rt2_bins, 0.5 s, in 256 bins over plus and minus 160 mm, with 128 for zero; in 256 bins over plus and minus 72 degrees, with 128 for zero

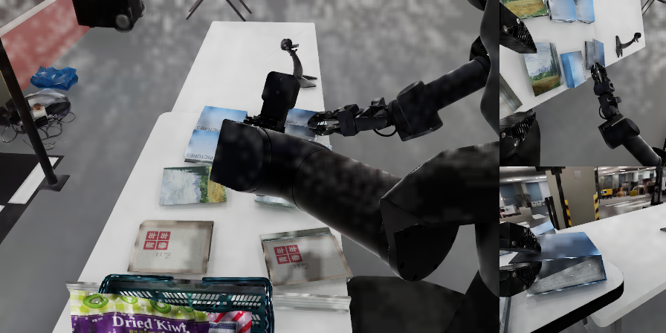R 271 -470 64, 75 -49 -45, -32 32 -89, 10. L 377 -11 280, -33 -73 -60, -91 41 1, 81. Camera 443 616 764, 2 -78 -63, -100 -3 0

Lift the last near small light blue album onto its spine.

0 132 139 162 86 141 149 255 128 128 128 128 128 128 46
